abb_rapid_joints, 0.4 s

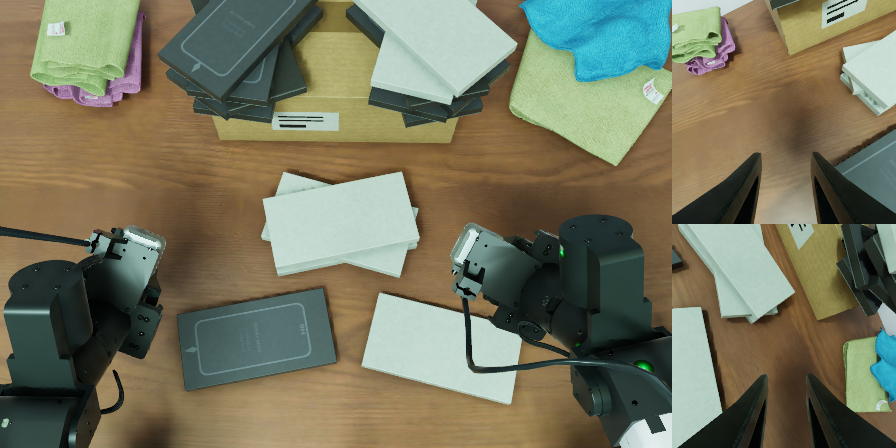R joints 13 52 37 -30 -10 -53, 266 -158 176, 64 32 -70, 76 -43 49, 25. L joints -2 40 28 -29 5 22, 250 233 162, 74 -10 -66, -33 -92 -22, 36. Camera 32 11 904, 35 0 -94, 0 -100 0
T_ROB_R: MoveAbsJ [13.4,52.4,37.0,-29.7,-10.3,-53.4], vmax, fine, tool0;
T_ROB_R: g_MoveTo 25.5;
T_ROB_L: MoveAbsJ [-1.7,40.0,27.7,-29.3,5.5,21.9], vmax, fine, tool0;
T_ROB_L: g_MoveTo 35.9;

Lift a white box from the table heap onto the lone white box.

T_ROB_R: MoveAbsJ [10.9,90.4,61.3,-31.9,-23.3,-83.1], vmax, fine, tool0;
T_ROB_R: g_MoveTo 0.0;
T_ROB_L: MoveAbsJ [-8.1,76.0,51.2,-39.5,17.9,50.2], vmax, fine, tool0;
T_ROB_L: g_MoveTo 0.0;
